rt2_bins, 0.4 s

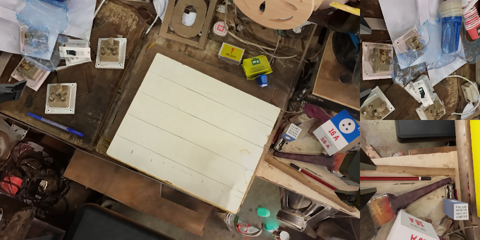R 418 -379 22, 4 31 -95, 99 -13 0, 24. L 351 382 77, 61 -9 -79, -15 -99 0, 73. Camera 237 -66 930, 19 8 -98, 39 -92 0

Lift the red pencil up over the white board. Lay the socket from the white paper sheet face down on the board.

0 127 129 121 128 128 127 198 132 128 122 128 128 128 82
